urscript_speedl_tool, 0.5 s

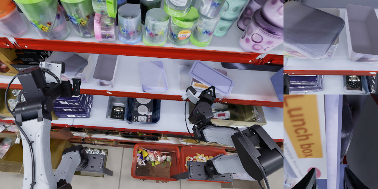R 356 670 406, 55 -1 83, -3 -100 0, 33. L -295 559 377, 6 57 82, 100 -2 -6, 98. Camera 743, 2 87 49, 100 -3 0

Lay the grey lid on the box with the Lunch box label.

speedl(in_tool([0.000, 0.000, -0.001, 0.00, -0.01, 0.00]), a=5) # right
rq_move(171) # right
speedl(in_tool([0.000, 0.000, 0.000, 0.00, 0.00, 0.00]), a=5) # left
rq_move(0) # left
